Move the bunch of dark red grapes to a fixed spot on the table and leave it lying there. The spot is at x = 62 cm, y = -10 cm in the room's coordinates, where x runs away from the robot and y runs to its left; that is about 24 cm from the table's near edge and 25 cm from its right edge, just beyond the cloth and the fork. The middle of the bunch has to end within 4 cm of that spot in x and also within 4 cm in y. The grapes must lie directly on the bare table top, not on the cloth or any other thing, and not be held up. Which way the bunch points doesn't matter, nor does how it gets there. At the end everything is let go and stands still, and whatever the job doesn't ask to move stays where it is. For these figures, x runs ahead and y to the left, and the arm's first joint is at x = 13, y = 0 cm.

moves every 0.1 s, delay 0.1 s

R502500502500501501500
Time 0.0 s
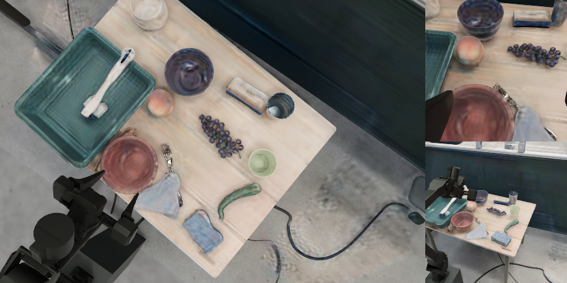C586 R450672241541565564585499447087

R506502506500503503500
R513504512500507506500
R520507517501511509500
R525510523501514511500
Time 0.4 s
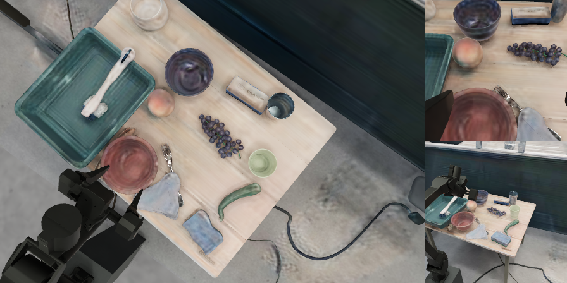C586 R453673245541567562581504442087

R530515527501517513500
R534520530501519513500
R537527531501521514500
R538533532502522514500
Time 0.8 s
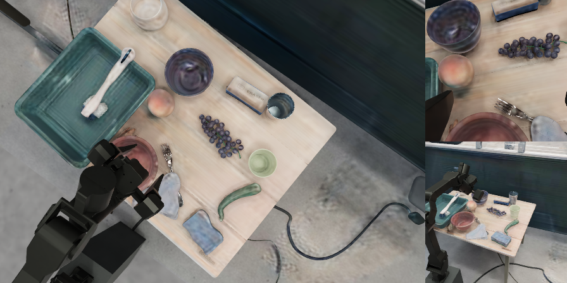C586 R468682257543575550559518422087

R538538530502523513500
R537543528502524512500
R536546525501523511500
R532547521501522510500
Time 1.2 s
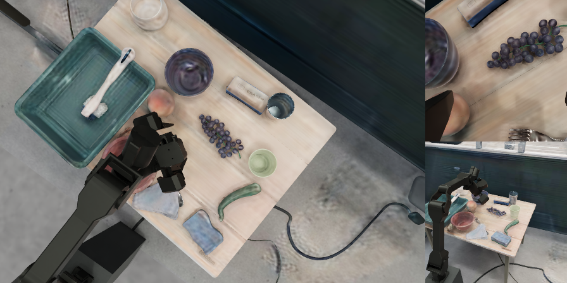C586 R483700268545582537527527408087

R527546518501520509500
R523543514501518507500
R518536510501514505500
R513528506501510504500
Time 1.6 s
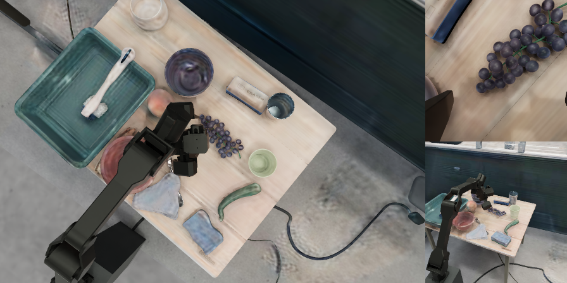C586 R491716272544586527503529404087

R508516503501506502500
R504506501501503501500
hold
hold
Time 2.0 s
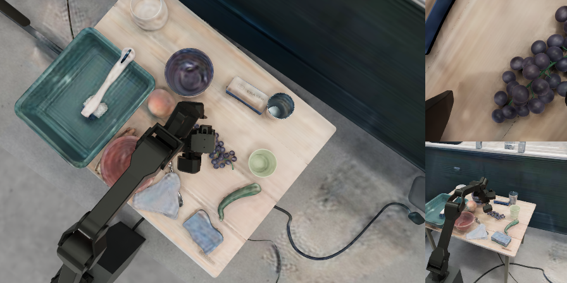C586 R494722273544587524494529405087

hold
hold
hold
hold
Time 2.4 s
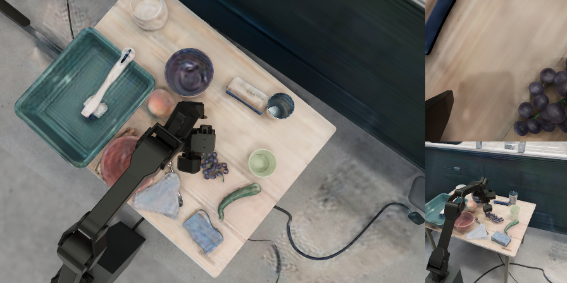C586 R494722273544587524494529405087

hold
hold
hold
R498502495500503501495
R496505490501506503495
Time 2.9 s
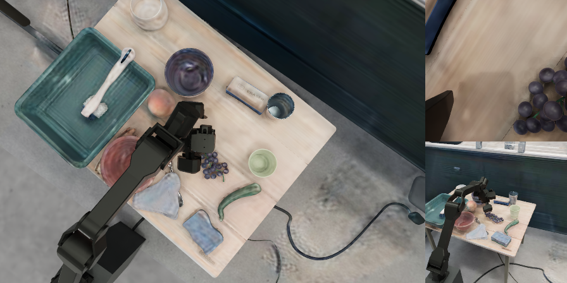C586 R494722273544587524494529405083

R495506487502508504500
R494506487502508504500
R495506487502507504500
R495507488502506503500
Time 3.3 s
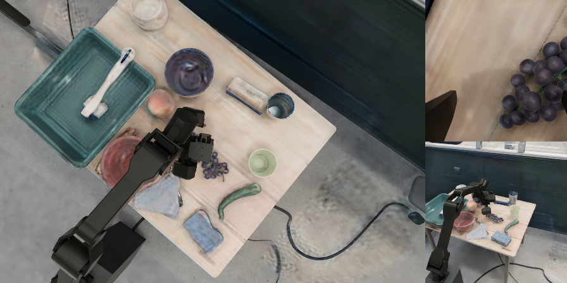C586 R492724267542588521481531407081

R496507488502506503500
R495506487502506503500
R495505488502506503500
R498509490501504502500
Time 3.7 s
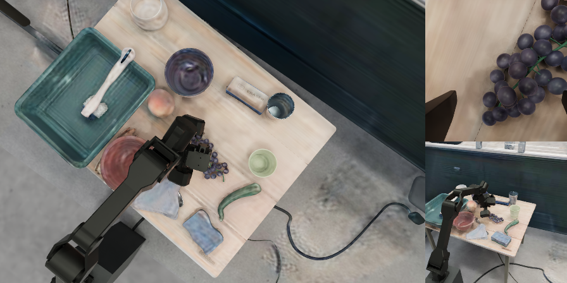C586 R490726262540589519472532409081

R501513494
R503514496
R502510497
R503510499
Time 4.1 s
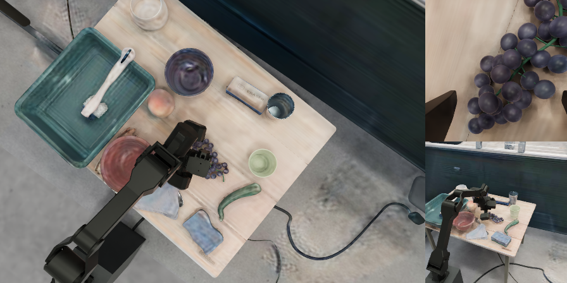C586 R490731260540590519471532410081

R503510502
R504509502
R503507502
R502505502
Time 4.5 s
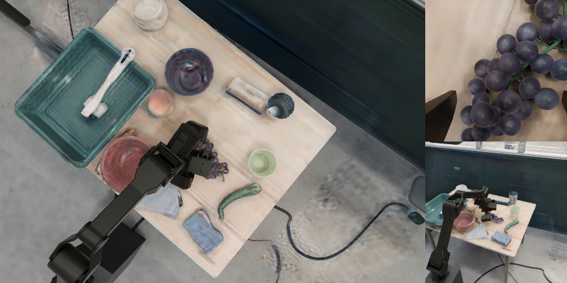C586 R492734260540590519470532410081

R501504501500500500495
R501504499500500500495
R500503499500500500490
R500501499500500500490
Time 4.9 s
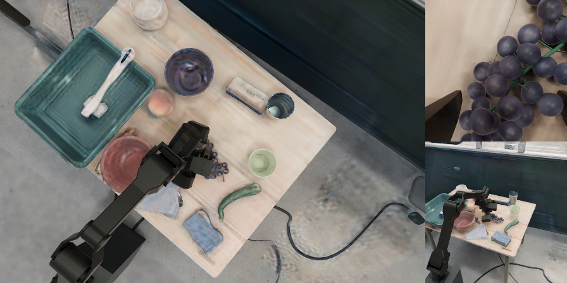C586 R492735261540589520471533410073

R500502499500500501495
R500501500500500500490
R500501500500500500490
R500501500500500500490
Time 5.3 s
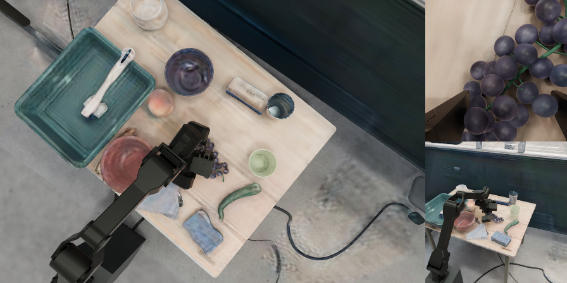C586 R492735261540589520471533410060

R499501500500500500490
R500501499500500500495
R499501500500500501490
R500501500499500501495
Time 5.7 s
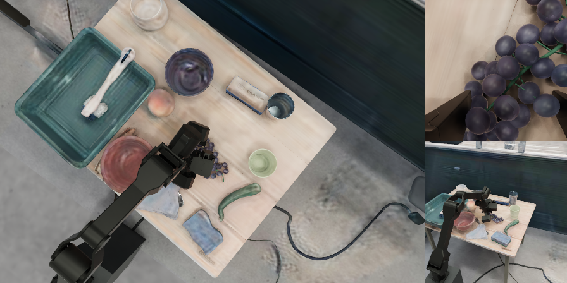C586 R492735261540589520471533410059

R500500500500500500495
R500495499500500500495
R499492499500500500505
R498488499
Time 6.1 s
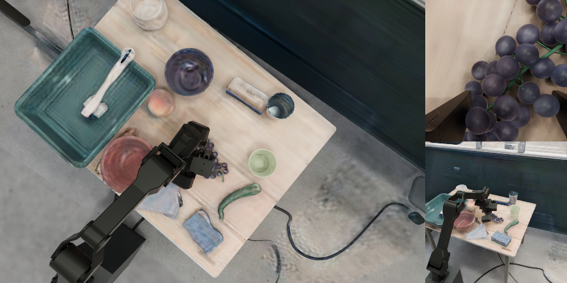C586 R492735260539590519470532410059

R499486498
R498485496
R497485495
R498491497
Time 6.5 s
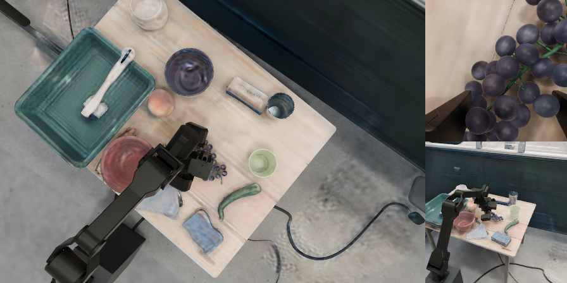C586 R491730259539590519470532410059

R500496499
hold
R500498501
R501497501
R501497501
R500498501
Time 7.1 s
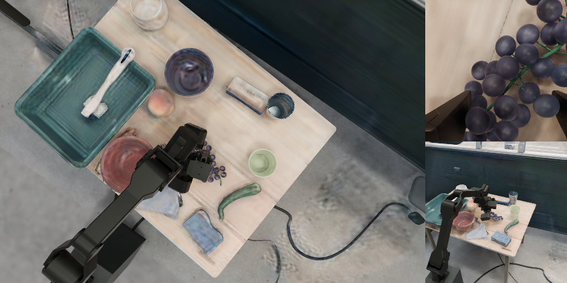C586 R491729258540590519470532410059

hold
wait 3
R500501499500497500500
R497506495500490501500
R493510491499482501500
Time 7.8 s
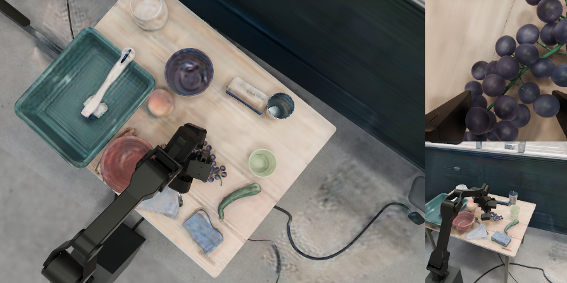C586 R490729258539590521475532409059

R491512488500477500500
R491511489501478500500
R493508492500485500500
R496503497500494500500
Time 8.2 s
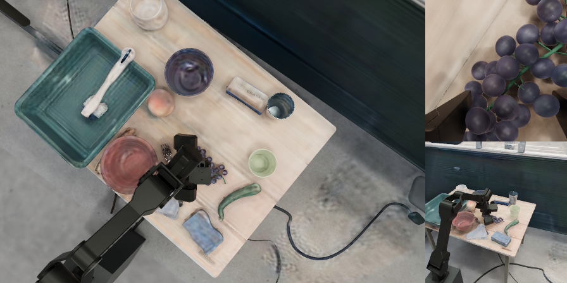C586 R487733254529590532501533406059

hold
hold
hold
hold
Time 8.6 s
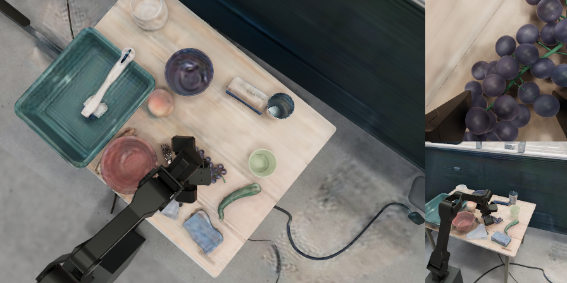C586 R487733254530590532502533406059

R500504500
R500505500
R500505500
R500505500
R500502501500500500514
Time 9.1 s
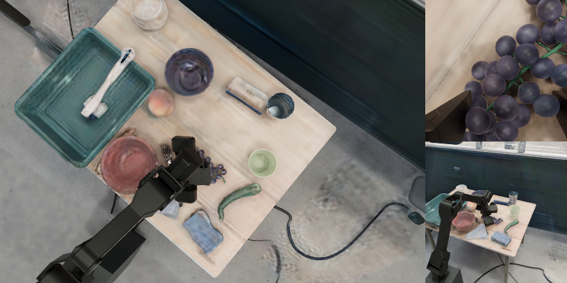C586 R487735254530590532502533406059

R500501500500500500511
R500500500500500500506
hold
hold
